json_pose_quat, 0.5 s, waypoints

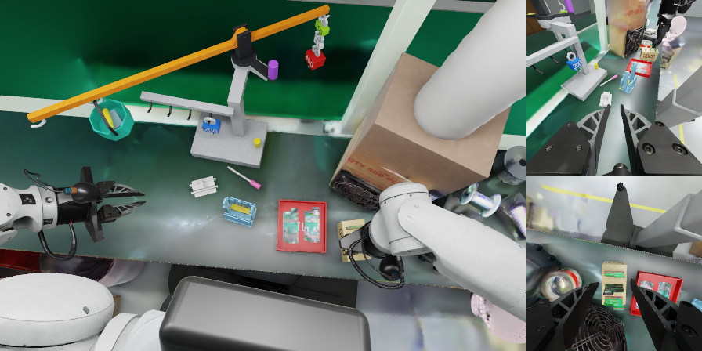R 208 -205 119, -9 -3 -100, -29 96 0, 56. L 211 294 187, 38 -66 -64, -87 -50 0, 21. Camera 107 6 907, 27 5 -96, 20 -98 0
{"right": {"position": [0.208, -0.205, 0.119], "rotation": [0.044, 0.148, -0.988, 0.007], "gripper": 0.056}, "left": {"position": [0.211, 0.294, 0.187], "rotation": [0.212, 0.785, -0.453, 0.365], "gripper": 0.021}}

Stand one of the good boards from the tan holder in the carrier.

{"right": {"position": [0.204, -0.207, 0.084], "rotation": [0.045, 0.149, -0.988, 0.006]}}
